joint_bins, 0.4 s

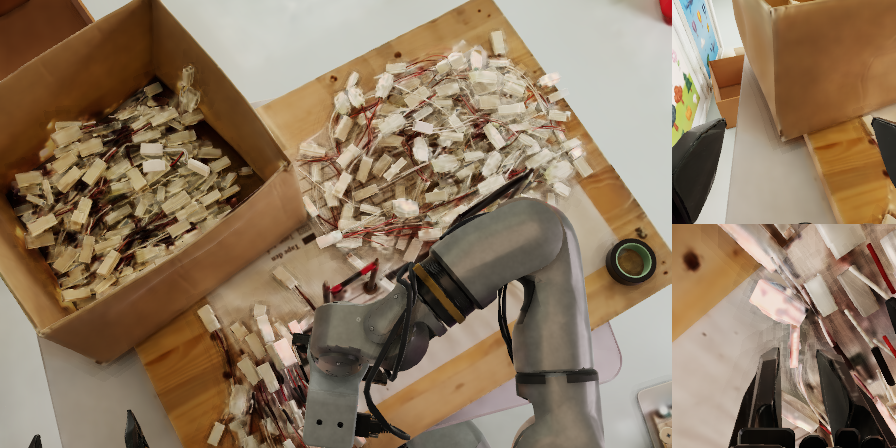R joints -97 -45 84 -36 22 40 66, 179 -24 19, -7 5 -100, 60 80 0, 21. L joints 31 60 72 -51 -104 55 11, 231 216 147, 92 -23 -32, -24 -97 1, 82. Camera 107 19 873, 25 -14 -96, -48 -87 0

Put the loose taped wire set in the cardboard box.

128 129 128 127 128 129 128 0 128 128 128 128 128 128 128 255
